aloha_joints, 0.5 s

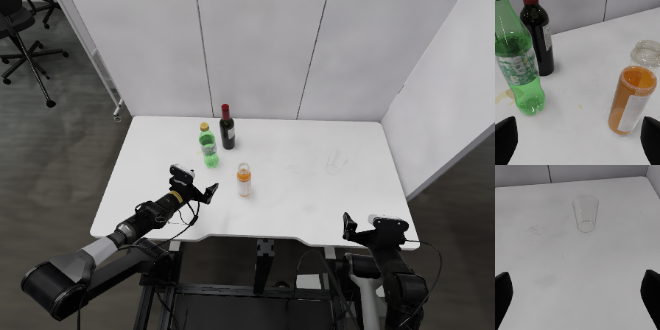R joints -4 0 -29 4 64 -1, 103 -299 250, 88 4 -47, 0 -100 -8, 99. L joints -28 50 -14 3 -4 -3, 240 183 188, 78 -41 -47, -46 -89 1, 95. Camera -186 9 937, 55 3 -84, 5 -100 0
[-0.496, 0.864, -0.240, 0.045, -0.078, -0.046, 0.96, -0.077, -0.004, -0.512, 0.075, 1.117, -0.022, 1.00]

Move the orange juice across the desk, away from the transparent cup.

[-0.727, 1.550, -0.099, -0.012, -1.012, 0.018, 0.93, -0.077, -0.004, -0.512, 0.075, 1.117, -0.022, 1.00]
